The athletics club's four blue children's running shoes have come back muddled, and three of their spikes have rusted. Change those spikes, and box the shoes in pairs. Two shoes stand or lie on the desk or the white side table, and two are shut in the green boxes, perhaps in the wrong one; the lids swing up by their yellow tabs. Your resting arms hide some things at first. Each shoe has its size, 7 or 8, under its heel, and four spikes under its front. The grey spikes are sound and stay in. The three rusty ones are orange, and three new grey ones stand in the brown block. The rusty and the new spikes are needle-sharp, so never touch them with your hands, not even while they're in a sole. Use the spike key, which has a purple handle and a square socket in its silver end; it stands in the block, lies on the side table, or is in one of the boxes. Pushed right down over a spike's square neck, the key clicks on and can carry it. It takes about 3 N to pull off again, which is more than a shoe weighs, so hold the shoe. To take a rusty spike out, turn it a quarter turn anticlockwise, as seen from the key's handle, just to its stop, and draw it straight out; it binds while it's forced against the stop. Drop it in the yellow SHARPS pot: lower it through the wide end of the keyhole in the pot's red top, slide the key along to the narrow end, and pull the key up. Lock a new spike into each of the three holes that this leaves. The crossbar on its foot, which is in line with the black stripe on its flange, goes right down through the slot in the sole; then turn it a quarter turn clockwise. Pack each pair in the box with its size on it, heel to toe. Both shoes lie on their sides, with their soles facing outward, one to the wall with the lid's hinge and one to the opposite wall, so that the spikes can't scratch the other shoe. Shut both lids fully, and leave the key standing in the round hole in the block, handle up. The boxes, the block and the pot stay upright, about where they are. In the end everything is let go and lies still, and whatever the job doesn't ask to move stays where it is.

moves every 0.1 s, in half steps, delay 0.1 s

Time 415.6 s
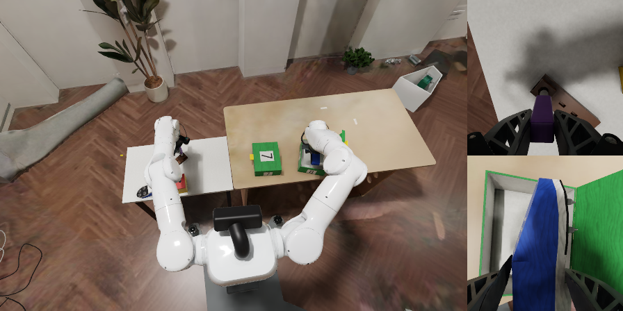C562 R604800413526596512596476486054e586690340 L412806422500600509492509401020e427710343

R516502502498508496490
R516502502500508498490
R512502501498508498490
R512502501498508498490
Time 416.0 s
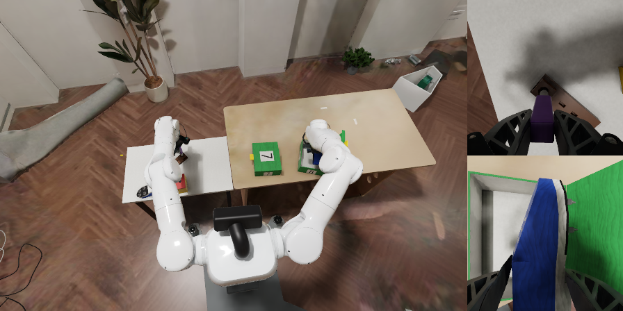C562 R607800413528595510595474481054e583691342 L412806422500600509492509401020e427710343

R506502503
hold
hold
hold
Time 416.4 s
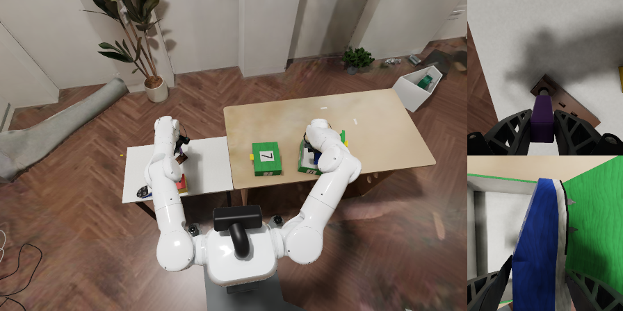C562 R608800413529595509594473479054e583693343 L412806422500600509492509401020e427711343

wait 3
R498524502502500500490 L500504502
R498550504504498500490 L498508502
R498564500 L498514500
R502562498 L500516498
R504558500 L500514498
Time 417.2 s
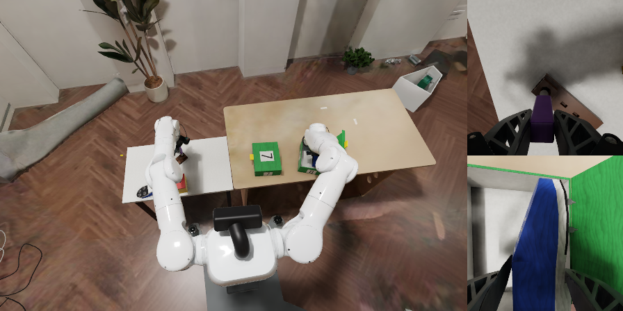C562 R608811414529595511594474480054e582698345 L412807423500600509492509401020e427712343

R502560500 L500512498e498504500
R504544498 L500508498
R506530497 L498506496
R512518501 L496504496
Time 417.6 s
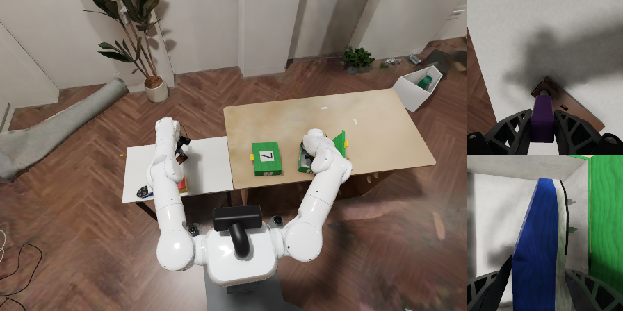C562 R609820413529595510594473480054e581704347 L413808423500600509492509401020e428714343

R514516499 L498504498
R510510499500500500514 L496500500
R504504500500500500506 L496500498e498492500
R502498500
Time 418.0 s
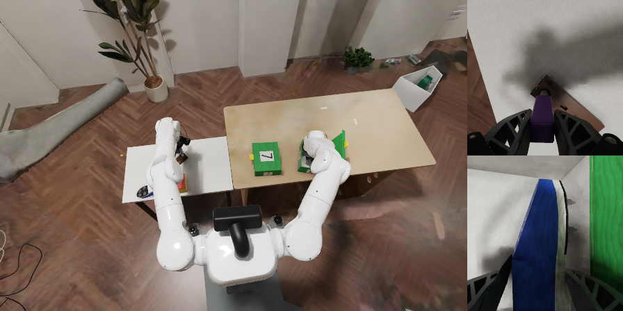C562 R611822413529595511594473480062e581706347 L413809423500600509492509401020e428714343

R498498498
R494482495
R489466493
R488452495e520462482
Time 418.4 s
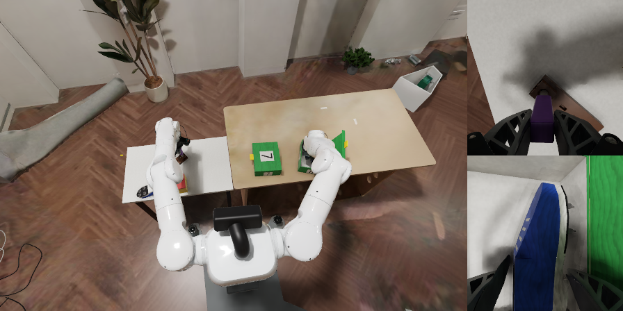C562 R610820413530595511594473480060e581704347 L412809423500600509492509401020e428714343

R490452497e520466482
R492460499
R494468499
R496474498
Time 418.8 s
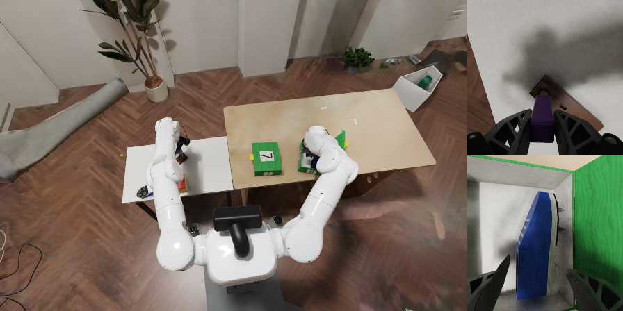C562 R608810413529595511594473480060e584698344 L412809423500600509492509401020e428714343

R498478496
R496482496
R498486496
R498486498
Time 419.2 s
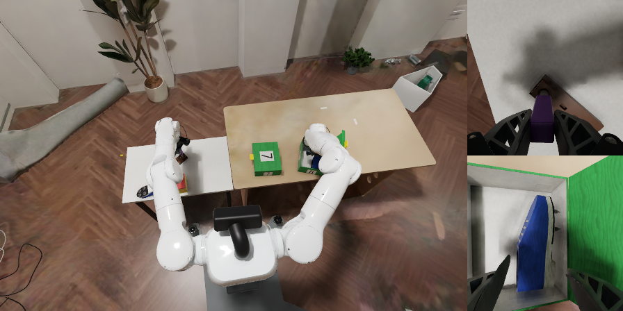C562 R608806413529595511594473480060e585695342 L412809423500600509492509401020e428714343

R498486496
R498486496
R498492496
hold
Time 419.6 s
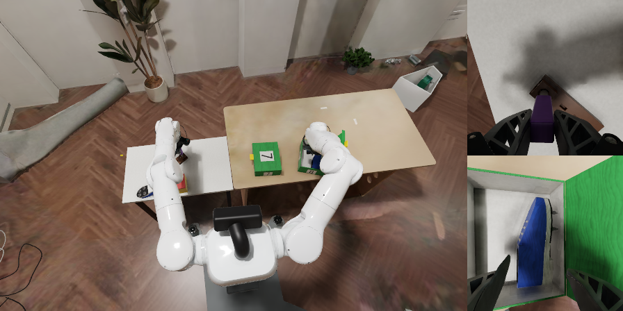C562 R608804413529595511594473480060e585693342 L412809423500600509492509401020e428714343

R498502496
R500502496
R500502496
hold
hold
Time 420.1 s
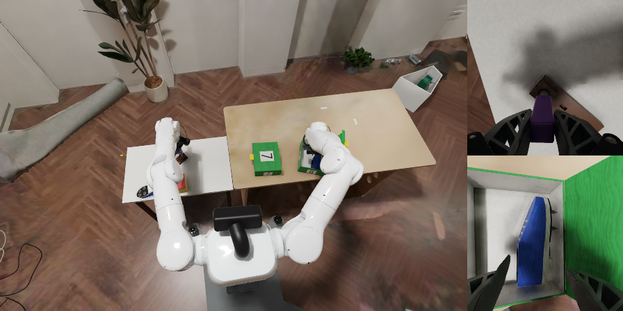C562 R608804412529595511594473480060e585693342 L412809423500600509492509401020e428714343

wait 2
L500510502
L500520502
L498530498
L500530498
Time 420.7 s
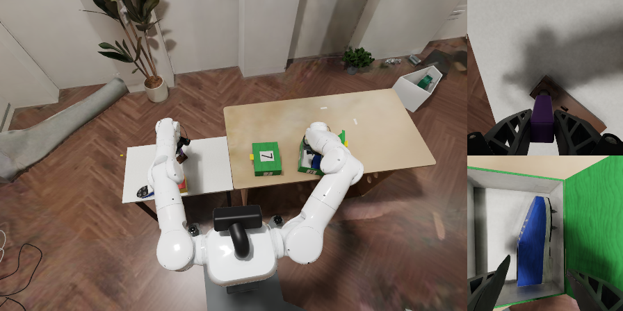C562 R608804412529595511594473480060e585693342 L412811423500600509492509401020e428716343

L500520498500500500520
L500510498500500500520e498498500
L498500496500500500517
L494496497
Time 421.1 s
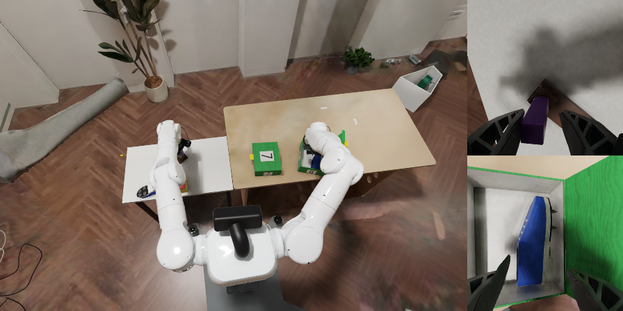C562 R608804412529595511594473480060e585693342 L413814423500600509491509401038e429718343

L494468495
L495440493
L494422497
L494420495
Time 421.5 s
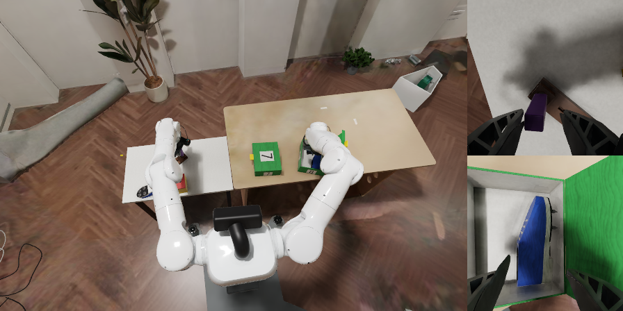C562 R608804412529595511594473480060e585693342 L413805422500600509491509401039e427710343

L494452495
L494480499
L494502495
L494504495
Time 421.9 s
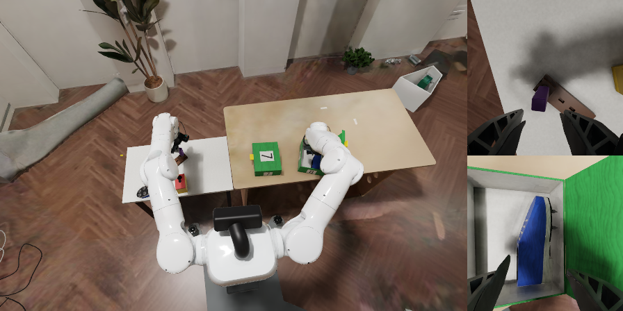C562 R608804412529595511594473480060e585693342 L413798422500600510491510401039e426703342

L494502497
L494502497
L496502498
hold
hold
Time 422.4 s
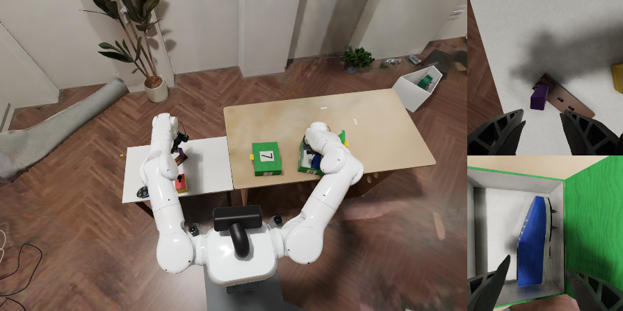C562 R608804412529595511594473480060e585693341 L413799422500600510491510401039e425702342

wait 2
R474494497504492502500 L484504474498494498508
R448490493506484505500 L469506449499490494508
R433486491505482507500 L458502436499486494505
R456490496504488504500 L474496461500490496500
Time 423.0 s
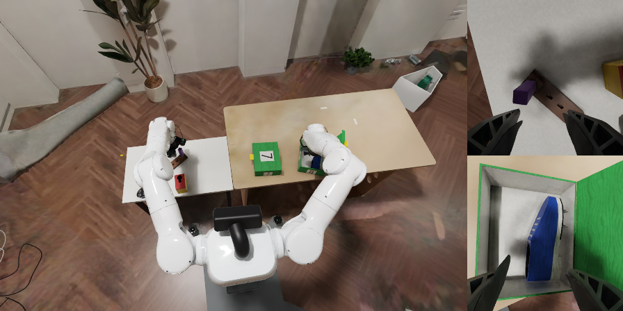C562 R600802411526595516596476487060e586689339 L407801413502600509498509400046e420698338

R458490496506488505500 L478496462498492496509
R446490495508484505500 L471498451499490494509
R435488492507480507500 L460502438499486494505
R456490496504486504500 L474498461500490496500
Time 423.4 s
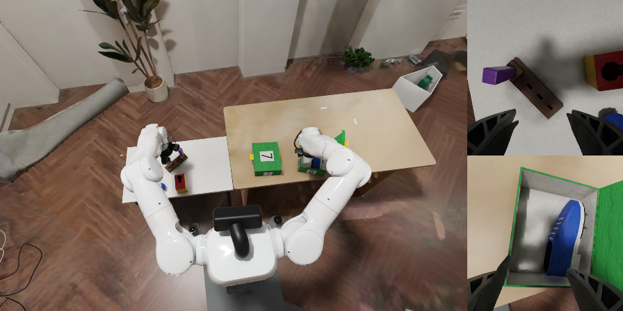C562 R590801410521595522598479497060e588685336 L402802404505600508505507400055e414692333

R456490496506488503500 L476498461499492494508
R446488495508484503500 L470500453499490494508
R433486491508480505500 L460502438499486494505
R456490496506488505500 L478498462498490496500
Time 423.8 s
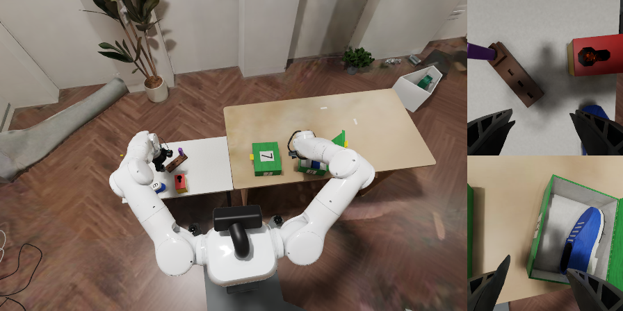C562 R580799408516595528598481507060e588683334 L396802394508599507513506401062e408689327

R456490496506488503500 L475498463498490496508
R448488495508484503500 L471500451499490494507
R435486492510480503500 L460504438499486492500
R456490496506486503500 L476500461501492494500
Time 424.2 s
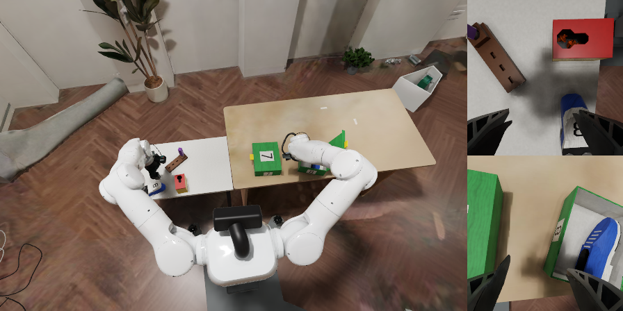C562 R570797407511593534597483516060e588680333 L389803384511599506520503402069e402686321

R482496498499470492500 L477500464498492496500
R498498504496450482500 L472500453499490494500
R500498500494442477500 L462504438497486494500
R502498500497464486500 L476500461498490496500
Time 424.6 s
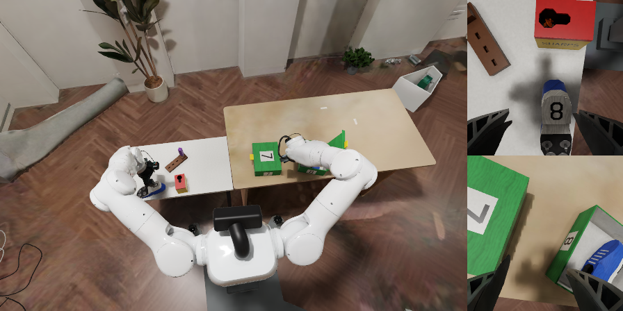C562 R568796407509593535588476541060e587679332 L385804376514599505526501404069e398686316

R502498500496450480500 L493496489
R500500500491422469500 L502496502
R500500498489412465500
R504498502491410465500
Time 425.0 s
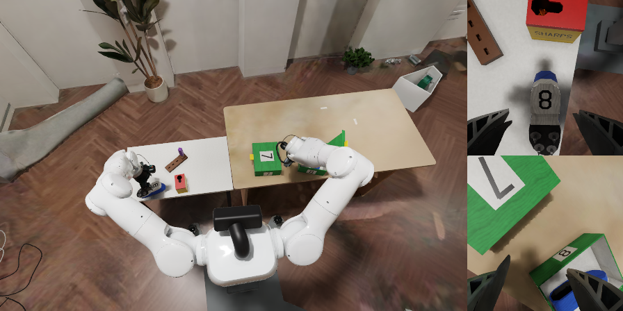C562 R568796407509593535548465581060e581675334 L382804372515599505529500404069e396685313

R506498503492410463500
R506498503492410463500
R504498502492410463500
R506496503492410463500
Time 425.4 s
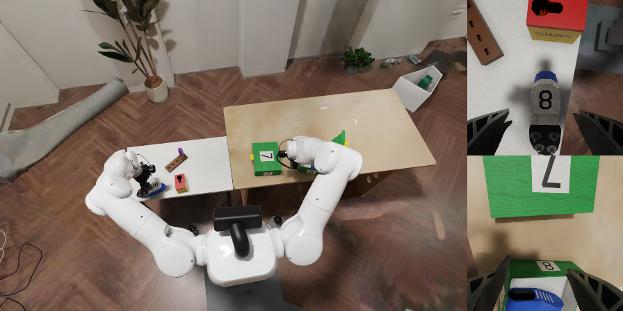C562 R568797407509593535487466593060e572671336 L383804372515599505529500404069e396685313

R504498502491410465500
R504498502491410465500
R474494499500440478505
R444486497507470493505
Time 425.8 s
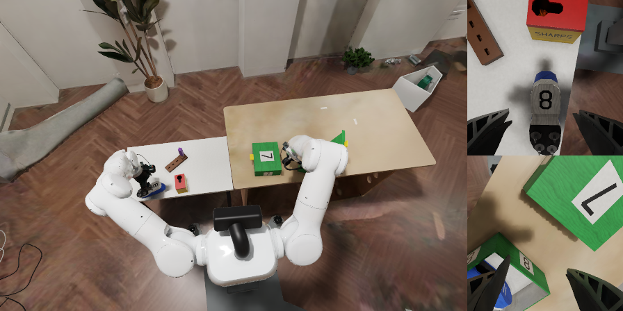C562 R567796407509592537425481564061e561668337 L383804372515599505529500404069e396685313

R436486492508480501500
R434486494510480501500
R431486491510480501500
R431486489510480501500
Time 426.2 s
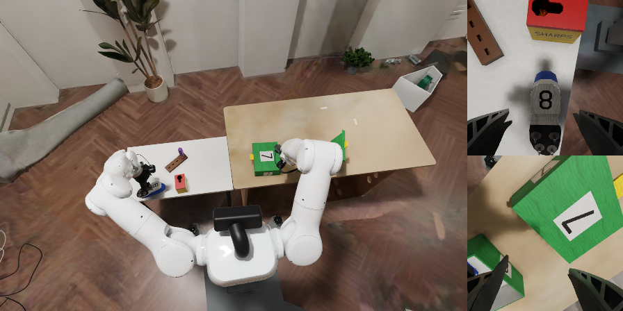C562 R554793406503590544417477552064e556665336 L383804372515599505529500404069e396685313

R431486491510480501500
R429488489510480501500
R433488491510480501500
R459494492506488501500
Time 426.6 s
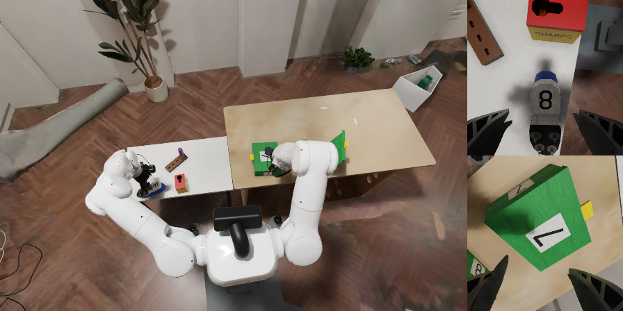C562 R541790404496586551412473539064e552663334 L383804372515599505529500404069e396685313

R468494495506492499500
R466492497506490499500
R462494494506490501500
R470494495504492500500
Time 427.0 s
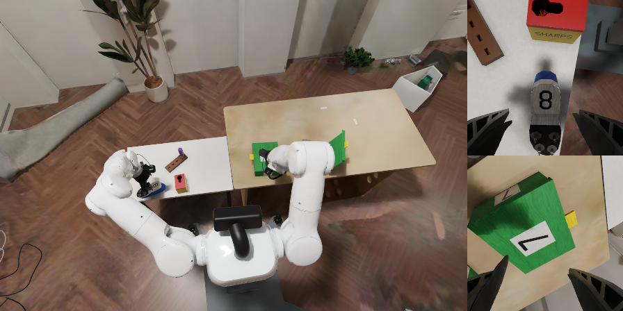C562 R535789403494584554410472532064e549662333 L383804372515599505529500404069e396685313

R476496496502494500500
R480496498504494500500
R480498498504494500500
R480498496502494500500
